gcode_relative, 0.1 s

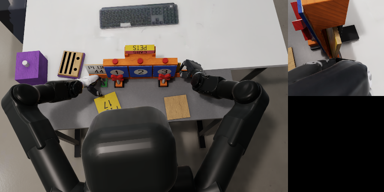R 525 -193 60, 15 59 -79, 97 -24 0, 0, tips -21 100 163, -22 127 170, -27 102 120, -46 104 116, -64 103 111. L 447 177 32, -28 -46 -84, 96 -8 -28, 54, tips -6 82 167, -6 152 177, 7 100 122, 26 105 118, 44 108 116. Camera 55 -34 1146, 31 1 -95, -2 -100 -2

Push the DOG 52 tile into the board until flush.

T1 G91 G1 X-0.5 Y2.5 Z-0.3 A-0.3 B0.0 C0.2 S0.0
T2 G91 G1 X0.0 Y0.0 Z0.0 A0.0 B0.0 C0.0 S59.6
